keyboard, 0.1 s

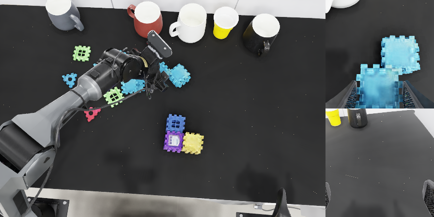R 301 597 -24, 19 44 88, 97 2 -22, 100. L -9 733 330, 40 86 32, 62 0 -78, 49. Camera 798, 0 96 28, 100 0 0

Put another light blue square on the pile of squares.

L> d14 f2 w2 x10
